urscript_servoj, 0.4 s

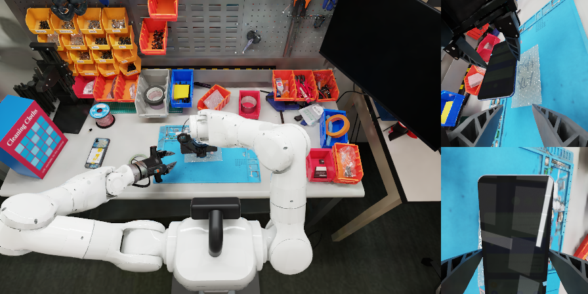R joints 52 -94 -50 -92 94 31 26, 471 64 97, 35 13 -93, 93 9 36, 75. L joints -91 -36 123 -131 -33 -23 7, 398 178 103, 59 -64 -50, -70 -9 -71, 33. Camera -166 -3 1087, 53 -2 -85, -1 -100 1
servoj([0.9156, -1.6393, -0.8644, -1.6054, 1.6340, 0.5451, 0.4624]) # right
rq_move(16) # right
servoj([-1.5950, -0.6296, 2.1469, -2.2869, -0.5687, -0.4026, 0.1150]) # left
rq_move(149) # left

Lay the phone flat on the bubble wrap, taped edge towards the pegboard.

servoj([0.9462, -1.6612, -0.8902, -1.6287, 0.9562, 0.0706, 0.6718]) # right
rq_move(148) # right
servoj([-1.5651, -0.8322, 2.1095, -2.1587, -1.0079, -0.4853, -0.2483]) # left
rq_move(148) # left
